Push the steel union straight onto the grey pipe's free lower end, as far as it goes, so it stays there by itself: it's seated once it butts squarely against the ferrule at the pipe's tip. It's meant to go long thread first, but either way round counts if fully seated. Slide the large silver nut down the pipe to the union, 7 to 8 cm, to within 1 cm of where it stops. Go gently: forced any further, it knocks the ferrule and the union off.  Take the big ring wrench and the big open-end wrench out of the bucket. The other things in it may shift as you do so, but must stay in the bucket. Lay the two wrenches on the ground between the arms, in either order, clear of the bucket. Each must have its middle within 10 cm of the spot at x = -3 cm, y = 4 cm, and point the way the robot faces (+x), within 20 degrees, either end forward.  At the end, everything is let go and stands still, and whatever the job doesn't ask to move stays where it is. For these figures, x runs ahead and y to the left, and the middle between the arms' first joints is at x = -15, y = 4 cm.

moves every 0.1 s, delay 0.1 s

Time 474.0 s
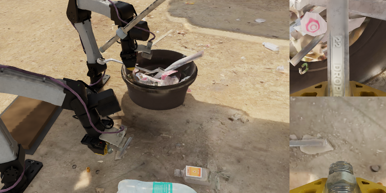C537 R468666398525596509462518409023 L486644497514599499495499400019

L506473502500499487490
L506473503499499486490
L507474503499499487490
L508477503499499488490
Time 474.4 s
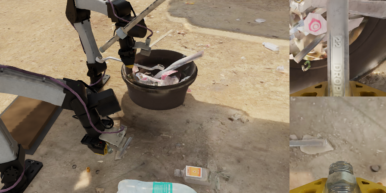C537 R468666398525596509463518409023 L485641497518598499494500400019

L509480502499498489490
L509482501500498490490
L509482501500499490490
L509482501499499490490
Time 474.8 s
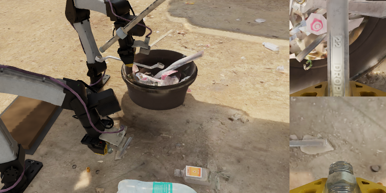C537 R468666398525596509463518409023 L485640497519598499494500400019

L508484501499498491490
L505489501499499493490
L504495500500499496490
L503499499
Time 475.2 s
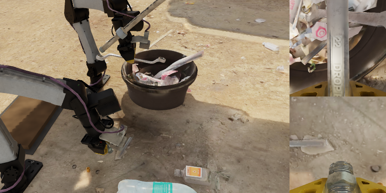C537 R468666398525596509463518409023 L486636498527596499495500400019

L502500499
L502501498
L502501498
L501501498
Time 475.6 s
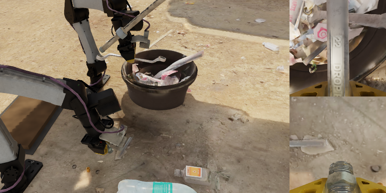C537 R468666398525596509463518409023 L487636498528596499495501400019

hold
hold
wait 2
R498492503499499494490 L492502491500502501490
R496483505498499487490 L483502482500504501490
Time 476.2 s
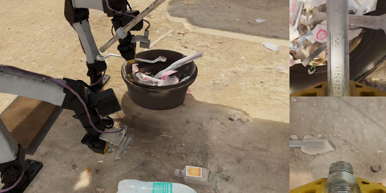C537 R468665398526596509463518409023 L487636497528596499495500400019

R495478506497498482490 L474503474500506501490
R493482505496499482490 L470504473501505501490
R496487502496500484490 L469505475502503501490
R499496499496502489490 L478505486503500501490
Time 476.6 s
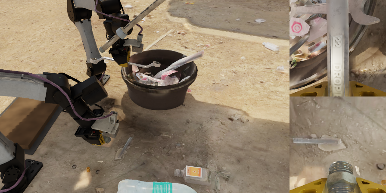C537 R466656401542590510470525408023 L479636486529596494484498401019

R500495499496502489490 L479508487503499501490
R500493501496501487490 L477509485503500500490
R498489502496501485490 L472510479504502500490
R500491501496501487490 L478510484504501500490
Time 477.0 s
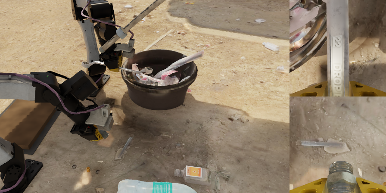C537 R464652402553584509474526407023 L470637478528596493478499402019

R502490500496502486490 L482516487503499500490
R502491500496502485490 L483521486502499499490
R500489501496502484490 L481528484503500498490
R502490500497502486490 L484527488504501499490
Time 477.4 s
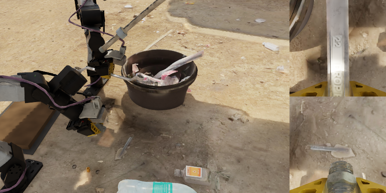C537 R462646404565575509481528406023 L461642470527596492473500404019

R503487500497503485490 L488531491503500499490
R503488501496503485490 L491535492
R501486502496502483490 L489542492502500499490
R503488500497502486490 L491535493
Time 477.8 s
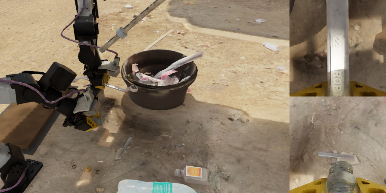C537 R461641406575565509487529405023 L457652466527596493471501404019

R503487499497503484490 L492534492
R503485501497503483490 L491536491501500498490
R500483503496501481490 L488543491
R503486501496502485490 L492534496503500499490
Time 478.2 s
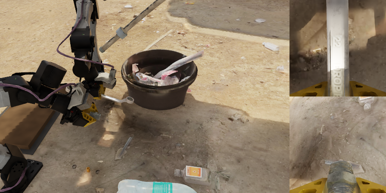C537 R460637407583555509491530405023 L453661462527596492469500405019

R503483500496503483490 L494533494
R502481502496503481490 L493533492
R500482503496502481490 L492536495502500498490
R500475503496502478490 L490541495503500499490
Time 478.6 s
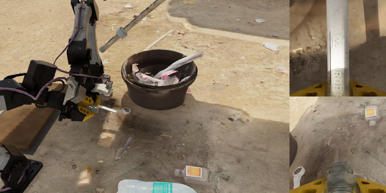C537 R458630409591540511499529404023 L449673457527596491468500405019

R499469503496503474490 L491541493
R500476502497503480490 L495530496
R500473502497503478490 L499524501
R499469503497503476490 L502519506
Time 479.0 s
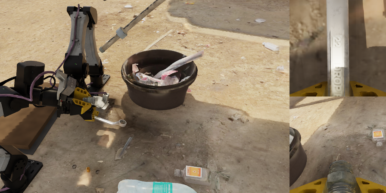C537 R457624411597523512505526404023 L446681453527596491468500405019

R496466507497502472490 L503516509503499498490
R494460507497501470490 L503514512505499498490
R494455506499502469490 L503509513505500498490
R493451505499501469490 L503507513505500498490
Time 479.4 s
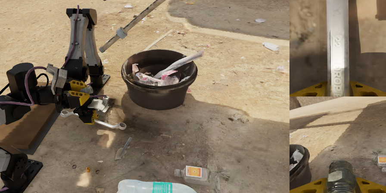C537 R456615414599499513513520403023 L446684451527596489469498405019

R496452505500501471490 L503506514505500498490
R498457504500500475490 L503507515505500498490
R498462503500499478490 L503506514505500498490
R498473503499499483490 L502503510504500499490
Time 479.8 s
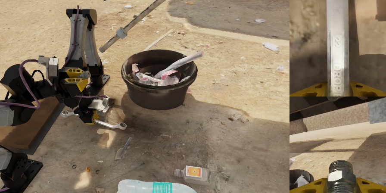C537 R456603416596476513517515402023 L446685453527596491469500405019

R500478501500498488490 L501501505
R503484503500498492490 L501500503
R506487503500498494490 L500500503
R506488505500498495490
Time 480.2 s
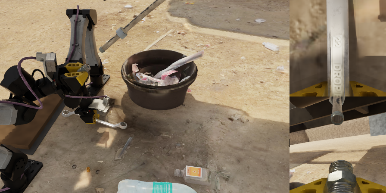C537 R456598416593466512518513402023 L447686454528596493469502405019

R506489506499498496490
R506490506500497497490
R506491506500497497490
R506495506499498498490
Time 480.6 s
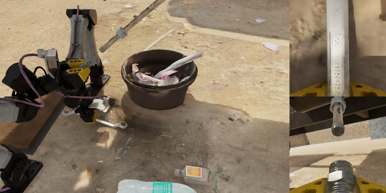C537 R458594416592463512518513402023 L447686455528596494469503405019

R504500507
R503501507
R502501506
R502501505
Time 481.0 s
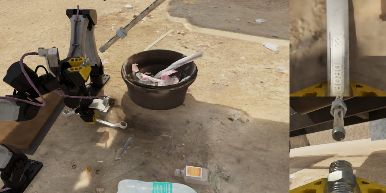C537 R459593416592463512518512402023 L447686455528596494469503405019

R502501505
R501500504
R500499502
R500498500
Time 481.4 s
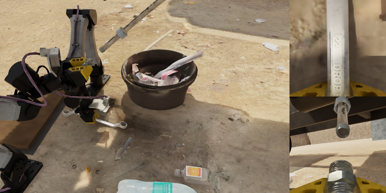C537 R460594418592463514519510402023 L447686455528596494469503405019

R500498499
R500498499
hold
hold
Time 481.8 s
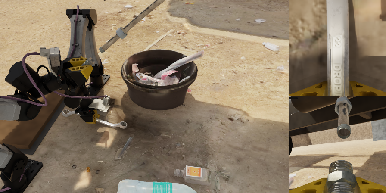C537 R460594418592463515520511403023 L447686455528596494469503405019

hold
hold
hold
hold
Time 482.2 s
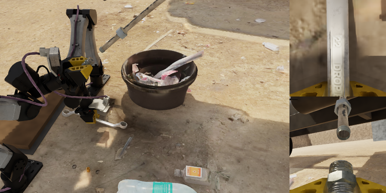C537 R460593417592462514520511403023 L447686455528596494469503405019

R503496499 L500500499500500500518
R505492498 L500500499500500500518
R507491498 L500500499500500500515
R506494501
R506498503498499502490
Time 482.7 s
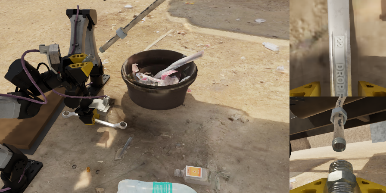C537 R461590416591461512519514403023 L447686455528596494469503405035

R507499504498499503490
R508500503498499502490
R508500503498499502490
R506503504497499502490
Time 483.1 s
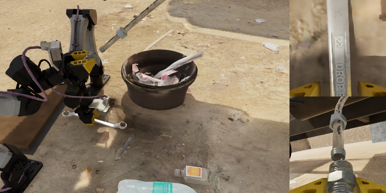C537 R463587416591461512519514403023 L447686455528596493469503405035

R503504504497499502490
R502505504497499502490
R501505503498500502490
R501504502
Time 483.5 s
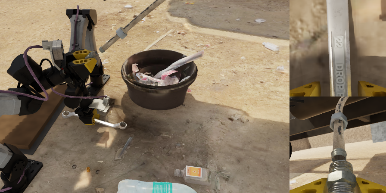C537 R463587416591461513519514403023 L447686455528596494469503405035

R501504502
R501504501
R501503501
hold
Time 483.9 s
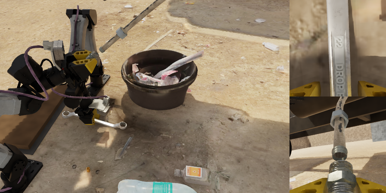C537 R464588416592462513519513403023 L447686455528596494469503405035

hold
hold
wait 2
R502498500 L500487501
R504496500 L501475501
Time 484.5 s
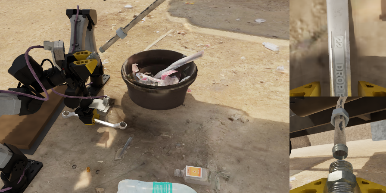C537 R464588417592463513519512403023 L447686455528596494469503405035

R503495500 L507466510499494500500
R502496499 L514462520498488501500
R501498499 L515468524499487501500
R501498499 L521477531500482502500
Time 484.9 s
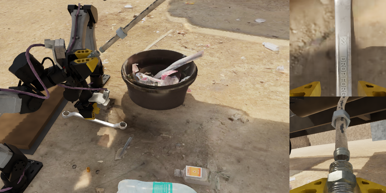C537 R465587417592463513519512403023 L449676457529596494475501403035

R501497499 L523483535500479502500
R501497499 L518489530500483502500
R500497499 L517486531499481503500
R500498500 L518484533499480503500
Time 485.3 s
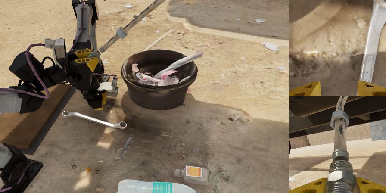C537 R465587417592463513519513403023 L455671463529596497492499400035

R500498500 L515488528499483503500
R500497500 L513480523498483504500
R500497500 L512473518498483504500
R500497500 L512471514497484504500
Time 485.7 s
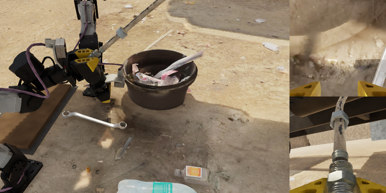C537 R465587417592463513518513403023 L462666470529596501510498400035

R499497500 L511464508495484503506
R499496499 L508461507495485503506
R499496499 L509457505495484503500
R499496499 L505470506497488503500
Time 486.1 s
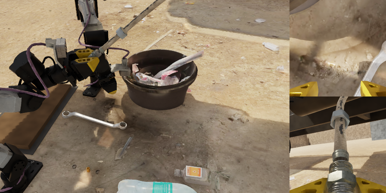C537 R465587417592464513519512402023 L467654470529596500525493404041

R499495499 L507473509498486504500
R499495499 L510474511499484505500
R499495498 L512473509498483505500
R499494498 L515476511497481505500
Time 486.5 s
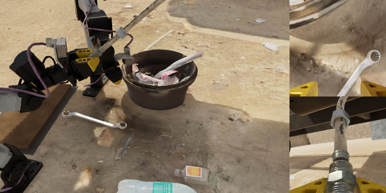C537 R466587417592464513519512402023 L472643470529596500539488409041

R499494498 L517481515498479506500
R498494498 L522487519498475506505
R498493498 L524492520497474506505
R501494499 L524499521497474507500
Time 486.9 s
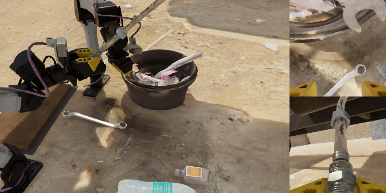C537 R466587417592464514519511402023 L482635474526596504562486423045

R503494499 L524503521496475507500
R505495500 L526506520496475507500
R506495501 L526507520496475506500
R505496501 L525509518497477507500
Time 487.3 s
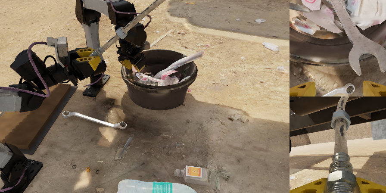C537 R467586417592464514519512403023 L491637481521597509579488440045

R504497501 L521511515497481507500
R503497501 L517511511498485507500
R503498501 L511508507498489506500
R503498501 L509507505498491505500
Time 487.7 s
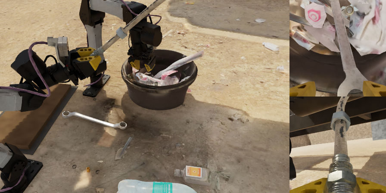C537 R467586417592464514519512403023 L499640487514598513590493457045

R503497501 L506506505498493505500
R503498501 L504506506498494505500
R503498501 L503506505498495505500
R503497501 L503505504498495505500
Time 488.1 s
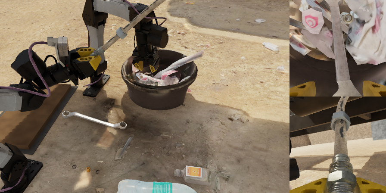C537 R467586417592464514519512403023 L502642489510598514593496464045

R503498501 L503505503498495505500
R503498501 L503505504499495505500
R503498501 L501505503499496505500
R503498501 L498503502498497504500
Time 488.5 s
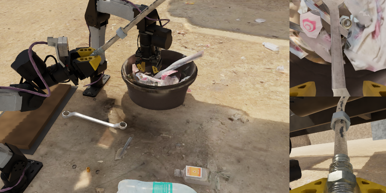C537 R467586417592464514519512403023 L504644490508599515594498467045

R503498501 L497501501498498503500
R503497501 L496500501498498503500
R503498501 L496500501498498503500
R503498501 L496500501498498503500
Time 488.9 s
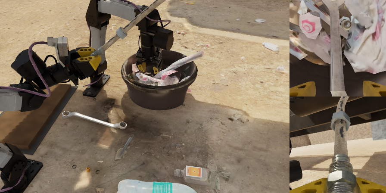C537 R467586417592464514519512403023 L505644490506599515594499467045

R503498501 L497500501498498502500
R503498501 L497500501
R503498501
R503498501
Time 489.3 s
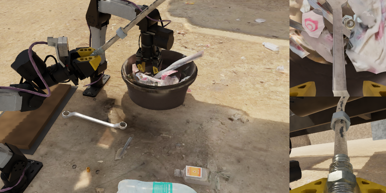C537 R467586417592464514519512403023 L504644490504599514595500469045

R503498501
R503498501
R503498501
R503498501
R505496501 L500510501496500501500
R506495501 L500520501493500502500
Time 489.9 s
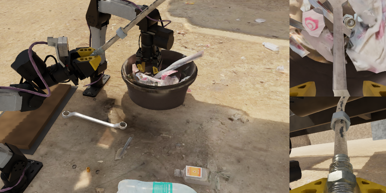C537 R467586417592464514519512403023 L504645490504599513595501469045

R507494501 L502532500489501503500
R509493501 L505537495486502501500
R508493501 L508535491488503498500
R508493501 L510531489491504496500
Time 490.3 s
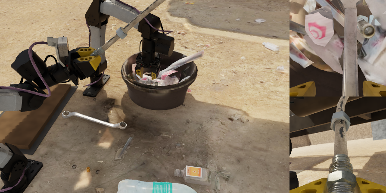C537 R467586417592464514520513403023 L501656493495600507596507473045

R504494500500500499490 L512521488493504494500
R501497500 L511516491495503494500
R501497500499499500528 L510509493496503495500
R502498500499500500528 L508504494497503496500
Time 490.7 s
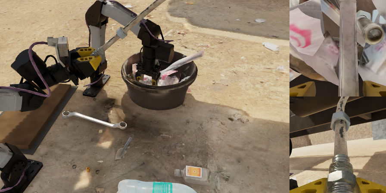C537 R467586417592463514520513403025 L502663492496600503596504471045

R502499500499500500523 L507501495498502496500
R502506502 L505501496498502497500
R502508502 L504501497498502498500
R503508502 L503501497499502498500
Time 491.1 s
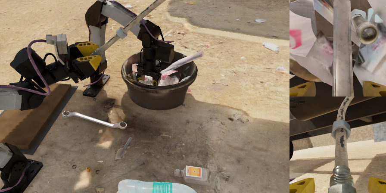C537 R467583417591461514521514403050 L503664491498600502596502470045

R503508501 L502500498499502498460
R502508501 L502500499499501499460
R502508501 L501500499499501499476
R502508501 L500499499500501500483
